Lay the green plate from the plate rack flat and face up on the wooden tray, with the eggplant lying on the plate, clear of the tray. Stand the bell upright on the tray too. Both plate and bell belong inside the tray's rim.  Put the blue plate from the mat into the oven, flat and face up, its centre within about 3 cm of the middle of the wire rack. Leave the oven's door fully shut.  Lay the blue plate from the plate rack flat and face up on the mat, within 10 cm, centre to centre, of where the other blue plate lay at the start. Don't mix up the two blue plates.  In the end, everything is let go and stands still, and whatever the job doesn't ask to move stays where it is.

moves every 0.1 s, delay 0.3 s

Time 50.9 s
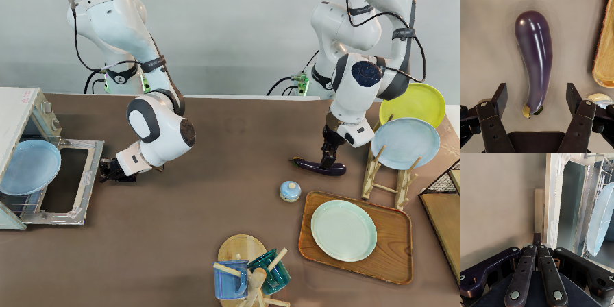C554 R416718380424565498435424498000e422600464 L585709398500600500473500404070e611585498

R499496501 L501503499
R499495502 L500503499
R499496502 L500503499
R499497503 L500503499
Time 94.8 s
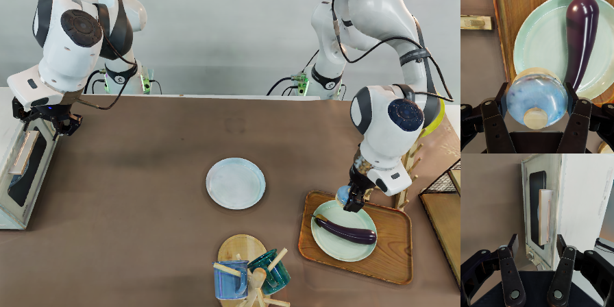C554 R394663379447585499415447498060e409585496 L595701358502600500468501405064e593597472

L528503470500499503490
L533503468500499503490
L525504473
L527506471
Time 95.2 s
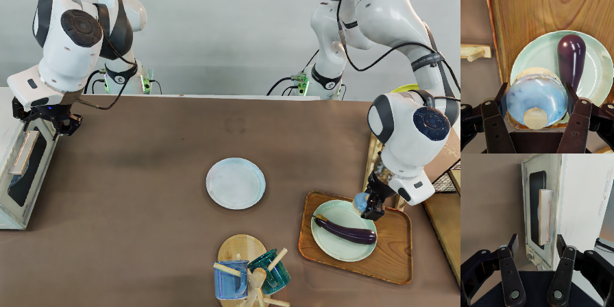C554 R394663379447585499415447498060e409585496 L605700352503600500469501405064e594600468

L528508470501500503490
L532508467501500503490
L525508472500501503490
L521513473500501503490
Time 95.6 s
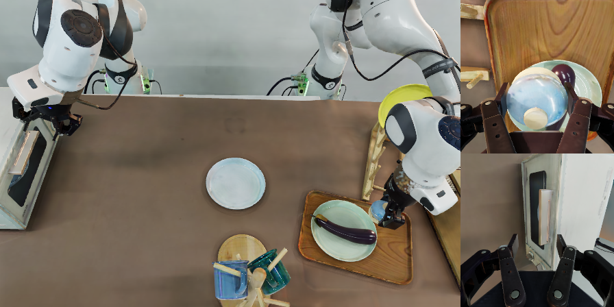C554 R394663379447585499415447498060e409585496 L615700347503600500472501404064e596604462

L517518475500501504490
L512525478500501504490
L510530481500502504490
L505534485500502504490
